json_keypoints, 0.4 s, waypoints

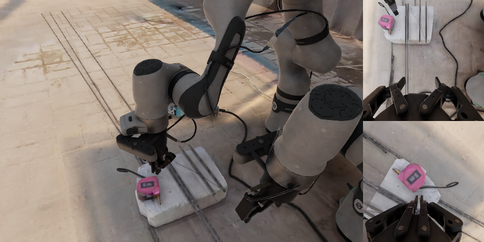R 545 -36 103, 0 0 -100, 75 -66 0, 12. L 332 228 191, 5 -20 -98, -97 -26 0, 89. Camera 586 575 742, -16 -79 -60, -98 20 0
{"right": {"points": [544.6, -35.9, 222.5, 533.3, -25.5, 102.5, 557.0, -46.5, 102.6]}, "left": {"points": [325.5, 252.4, 308.5, 279.2, 214.3, 191.1, 384.7, 242.4, 191.1]}}

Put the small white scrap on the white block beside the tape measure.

{"right": {"points": [543.6, -37.2, 210.7, 536.1, -31.0, 90.7, 551.3, -44.3, 90.8]}, "left": {"points": [325.8, 252.4, 308.6, 279.5, 214.3, 191.2, 384.8, 242.5, 191.1]}}
